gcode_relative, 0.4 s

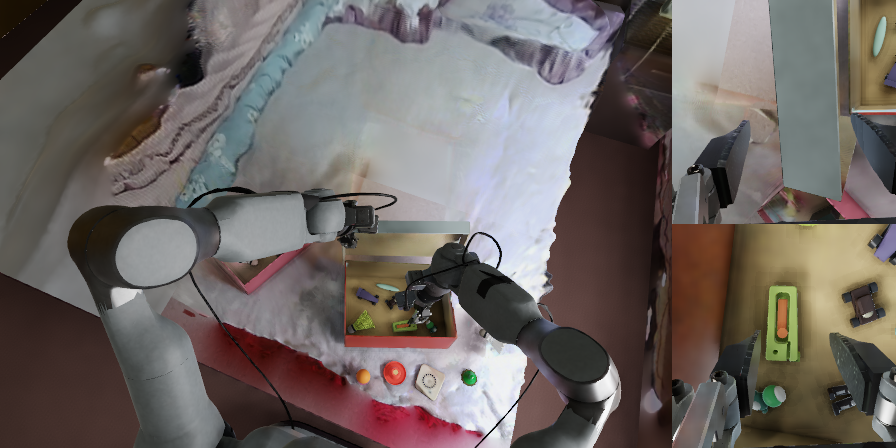R 471 -53 102, -18 12 -98, 84 53 -9, 47. L 567 156 345, 44 -9 -89, -86 -33 -39, 65. Camera 120 29 1289, 41 17 -90, 38 -93 0

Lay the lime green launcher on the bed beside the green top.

T1 G91 G1 X-1.8 Y-2.8 Z-11.3 A-0.3 B-0.2 C2.4 S48.4
T2 G91 G1 X0.0 Y0.0 Z0.0 A0.0 B0.0 C0.0 S64.0
